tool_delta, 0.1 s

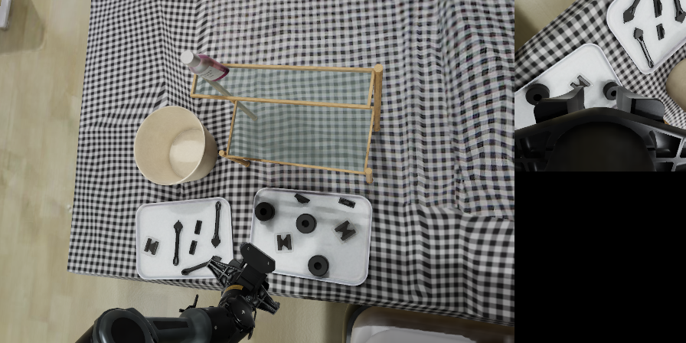R 489 421 -140, 5 7 100, -100 -4 5, 51. L -256 751 -112, -18 95 24, -76 -29 58, 41. Camera 931, -30 95 13, 95 30 0

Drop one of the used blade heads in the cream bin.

R492500499500498500499 L524530529505503493499
